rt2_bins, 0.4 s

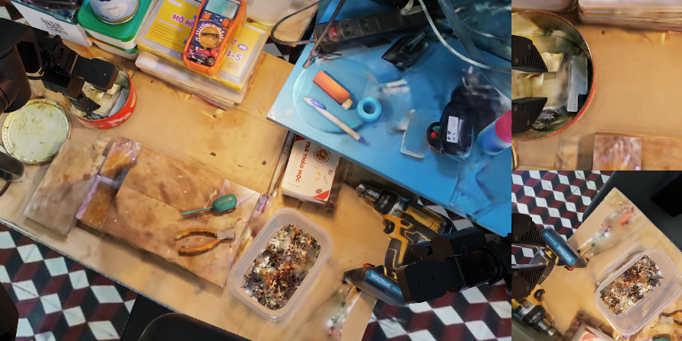R 302 -239 225, -10 15 -98, 82 58 1, 22. L 454 475 42, 12 -5 -99, -99 0 -12, 32. Camera 159 -6 1108, 23 9 -97, 34 -94 0

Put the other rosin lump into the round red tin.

0 128 128 128 128 128 128 201 128 128 127 128 128 128 255
